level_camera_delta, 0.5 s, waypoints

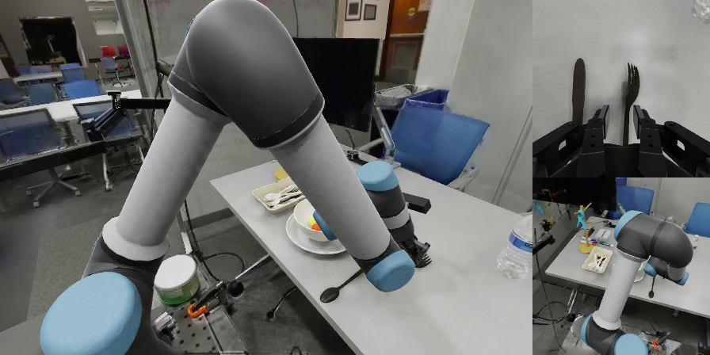R 341 537 504, 44 89 6, 53 -21 -83, 28. Camera 575, -3 49 87, 100 5 0

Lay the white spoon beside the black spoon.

R463421543499498501492
